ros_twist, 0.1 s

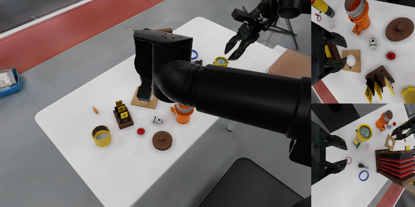R 437 -309 110, 29 33 -90, 79 -61 4, 41. L 549 75 56, 14 -22 -97, 85 53 0, 45. Camera 73 535 789, 45 -44 -77, -70 -71 0

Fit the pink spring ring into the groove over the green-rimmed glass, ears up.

right_twist: {linear: {x: -0.015, y: -0.029, z: -0.035}, angular: {x: 0.06, y: 0.04, z: -0.17}}
right_gripper: {position: 0.041}
left_twist: {linear: {x: 0.000, y: 0.000, z: 0.000}, angular: {x: 0.00, y: 0.00, z: 0.00}}
left_gripper: {position: 0.043}
